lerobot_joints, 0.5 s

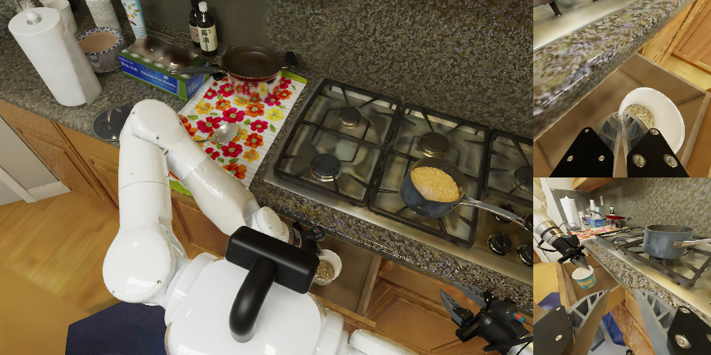R joints 107 -35 -164 -105 91 -43 57, 289 -353 86, 56 72 -41, 79 -62 0, 35. L joints -12 -54 40 -137 -111 6 45, 311 -52 -60, 40 -48 -78, -77 -64 0, 3. Camera -99 -67 886, 51 24 -83, 42 -91 0
{"right_j1.pos": 106.9, "right_j2.pos": -34.9, "right_j3.pos": -163.7, "right_j4.pos": -105.3, "right_j5.pos": 91.0, "right_j6.pos": -43.3, "right_j7.pos": 57.0, "right_grip.pos": 40, "left_j1.pos": -12.1, "left_j2.pos": -54.0, "left_j3.pos": 40.5, "left_j4.pos": -137.4, "left_j5.pos": -111.1, "left_j6.pos": 5.9, "left_j7.pos": 45.4, "left_grip.pos": 4}

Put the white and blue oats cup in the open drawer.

{"right_j1.pos": 106.9, "right_j2.pos": -34.9, "right_j3.pos": -163.7, "right_j4.pos": -105.3, "right_j5.pos": 91.0, "right_j6.pos": -43.3, "right_j7.pos": 57.0, "right_grip.pos": 41, "left_j1.pos": -4.8, "left_j2.pos": -56.9, "left_j3.pos": 45.1, "left_j4.pos": -130.9, "left_j5.pos": -103.5, "left_j6.pos": 1.8, "left_j7.pos": 43.9, "left_grip.pos": 0}
